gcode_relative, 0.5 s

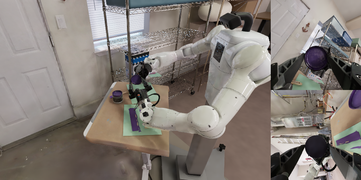R 492 -34 209, 33 94 -5, -9 -2 -100, 70. L 488 -17 205, 38 -83 42, -87 -16 47, 71. Camera 386 803 666, 11 -83 -54, -99 -13 0

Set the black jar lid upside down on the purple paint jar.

T1 G91 G1 X-0.4 Y0.5 Z-0.5 A0.0 B0.0 C0.0 S55.0
T2 G91 G1 X0.0 Y0.0 Z0.0 A0.0 B0.0 C0.0 S85.0
